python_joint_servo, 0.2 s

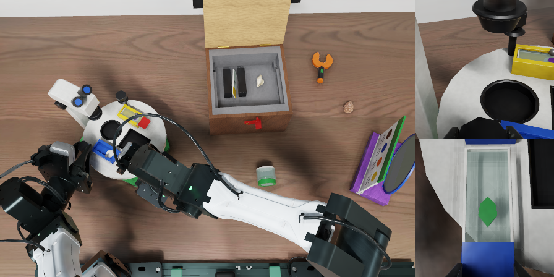R joints 65 105 74 -20 2 3, 220 179 138, 32 54 -78, 86 -51 0, 25. L joints 42 61 13 20 56 24, 277 318 164, 93 -26 -26, -27 -96 0, 25. Camera 19 23 914, 35 2 -94, 0 -100 -2
right.servo_j([1.129, 1.826, 1.291, -0.356, 0.042, 0.059])
right.gripper.move(0.025)
left.servo_j([0.729, 1.068, 0.231, 0.347, 0.972, 0.422])
left.gripper.move(0.025)

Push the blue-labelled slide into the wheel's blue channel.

right.servo_j([1.129, 1.854, 1.336, -0.367, 0.059, 0.056])
right.gripper.move(0.000)
left.gripper.move(0.021)
